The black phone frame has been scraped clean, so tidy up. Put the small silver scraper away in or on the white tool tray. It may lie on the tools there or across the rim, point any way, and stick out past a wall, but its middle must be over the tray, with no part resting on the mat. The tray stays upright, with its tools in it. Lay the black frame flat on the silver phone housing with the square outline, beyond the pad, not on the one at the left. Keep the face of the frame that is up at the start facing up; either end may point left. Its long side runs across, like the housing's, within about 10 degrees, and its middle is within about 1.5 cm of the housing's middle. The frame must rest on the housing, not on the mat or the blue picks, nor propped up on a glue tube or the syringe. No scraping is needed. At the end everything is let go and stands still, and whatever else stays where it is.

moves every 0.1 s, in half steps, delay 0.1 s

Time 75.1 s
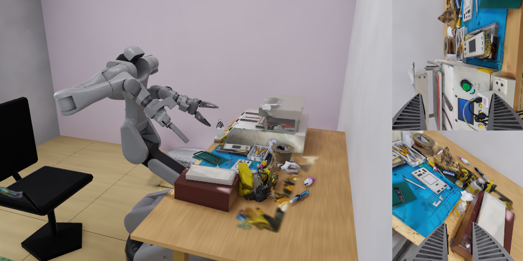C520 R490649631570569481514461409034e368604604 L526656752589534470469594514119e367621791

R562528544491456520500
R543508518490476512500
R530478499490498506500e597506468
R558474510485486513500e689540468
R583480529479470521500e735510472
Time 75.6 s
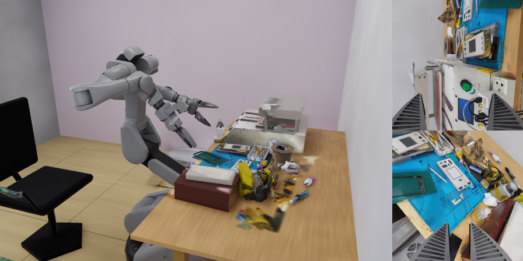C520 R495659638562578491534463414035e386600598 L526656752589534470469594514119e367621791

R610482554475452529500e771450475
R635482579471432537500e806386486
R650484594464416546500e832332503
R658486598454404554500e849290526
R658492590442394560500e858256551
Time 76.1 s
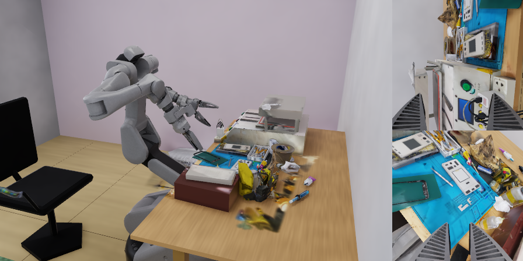C520 R506664647557582505544475414035e405605597 L526656752589534470469594514119e367621791

R653500568429386565500e854214580
R646508536417384567500e839184610
R638516490405384566500e814172643
R636524444396386562500e785186677
R628550393396402554500e742242686
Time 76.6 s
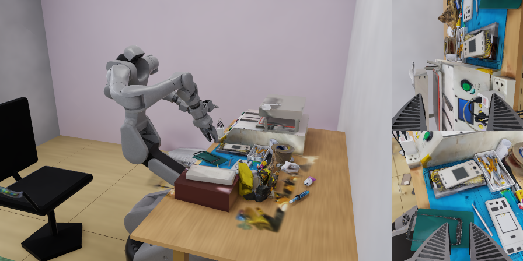C520 R525668683534588532580490441035e440596606 L526656752589534470469594514119e367621791

R620568357402418548500e698312694
R606574340416438539500e651384678
R592568358435456529500e608452654
R568536409461474518500e566490607
R537518476484490507500e532508561
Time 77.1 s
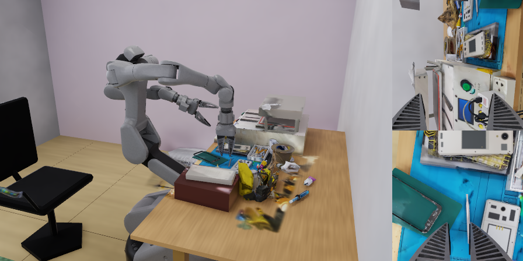C520 R541685667503600502597497477035e467579628 L526656752589534470469594514119e367621791

R512510504
R498506504
R500504500
hold
R498504498
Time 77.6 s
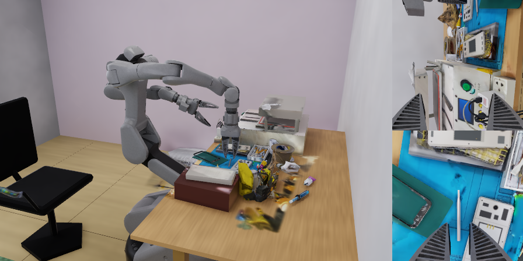C520 R543686668503600500598497478035e470579634 L526656752589534470469594514119e367621791

R498504498
R498502500
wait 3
R500506500500500500492
R500512500500500500492
R500524500500500500495
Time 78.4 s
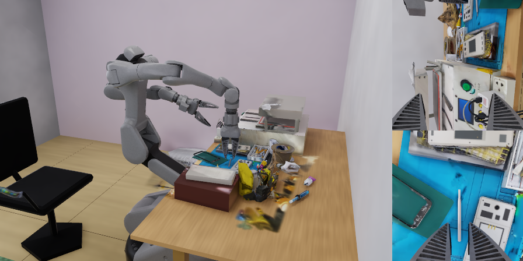C520 R543687668503600500598497478026e470580634 L526656752589534470469594514119e367621791

R502532502
R502528502
R502518502
R502510500
R502504498
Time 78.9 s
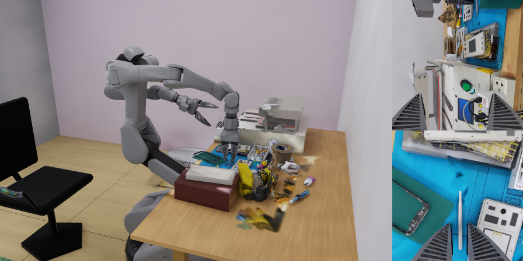C520 R542693668503600501598498478026e471584635 L526656752589534470469594514119e367621791

R504502498
R504500498
R504500498
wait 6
R500502500
hold
hold
hold
hold
hold
R500502500
hold
hold
hold
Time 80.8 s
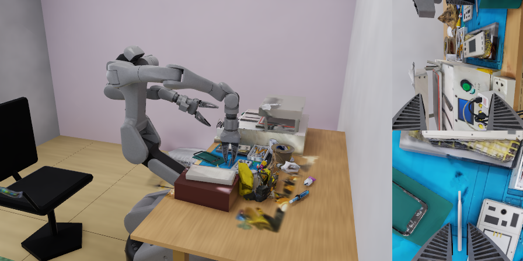C520 R543694668503600500598497478026e471584635 L526656752589534470469594514119e367621791

hold
R500502500
hold
hold
hold
hold
hold
R500502500
R500504500
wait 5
R500502500
hold
hold
hold
hold
R500502500500498500474
R500502500500498500474
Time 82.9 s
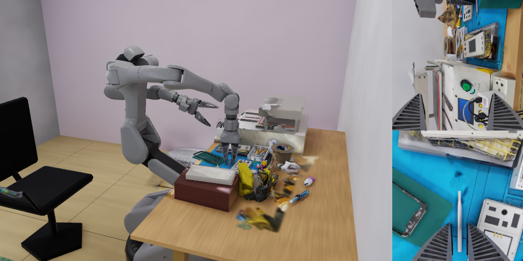C520 R543694668503600500598497479006e471585635 L526656752589534470469594514119e367621791

R498500500502500500494
hold
hold
hold
hold
